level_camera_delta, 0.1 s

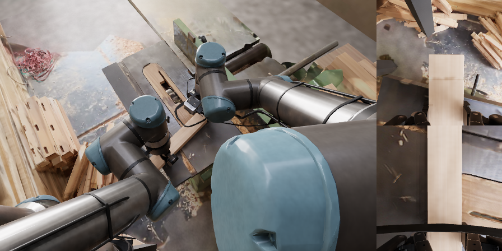R 55 732 403, 0 100 0, -74 0 68, 48. L -92 735 244, 0 100 0, -74 0 67, 48. Camera 755, -1 90 44, 100 1 0

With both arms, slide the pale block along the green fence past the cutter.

R481502531500524500460 L452501564500524500460
